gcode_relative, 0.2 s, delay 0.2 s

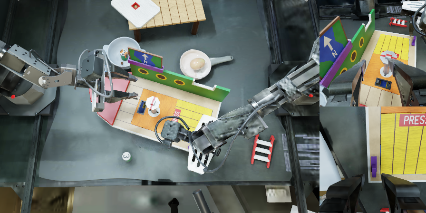R -219 -104 97, 0 -1 -100, 95 -33 0, 28. L -61 87 193, 3 -94 -34, -100 -3 1, 35. Camera -313 20 825, 30 -1 -95, 0 -100 1

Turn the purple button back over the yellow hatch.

T1 G91 G1 X-0.2 Y-0.2 Z-1.9 A0.0 B0.0 C0.0 S27.9
T2 G91 G1 X0.0 Y0.0 Z0.0 A0.0 B0.0 C0.0 S34.8
